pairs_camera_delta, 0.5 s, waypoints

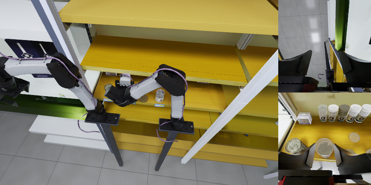R -85 -38 955, 4 -63 77, 100 7 0, 58. L -634 27 790, -47 43 77, 19 -81 56, 87. Camera 841, 0 -62 -79

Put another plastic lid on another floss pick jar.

R: position x=+1 y=+10 z=+13 rotation rx=-0.4 ry=+2.4 rz=-1.8 grip=-12 | L: position x=+0 y=+0 z=+0 rotation rx=+0.0 ry=+0.1 rz=+0.0
